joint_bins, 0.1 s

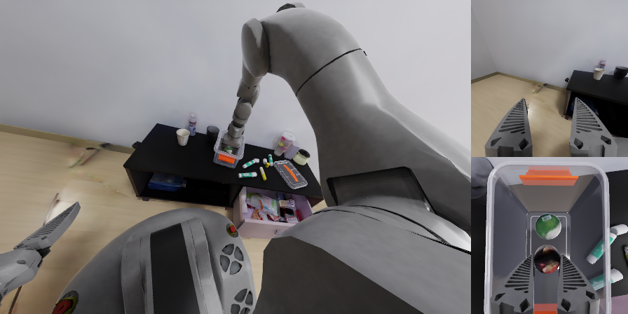R joints 67 9 148 -81 -143 -44 6, 530 -368 332, 10 -5 -99, -56 -83 -1, 65. L joints 128 -3 -7 -163 -4 17 -5, 327 259 433, 92 1 -39, 1 -100 0, 119. Base. Head -31 47. Camera 45 -7 873, 56 -50 -66, -43 -86 28

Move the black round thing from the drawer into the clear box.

127 127 128 131 128 127 126 169 128 128 128 128 128 128 128 252 128 128 128 128 128
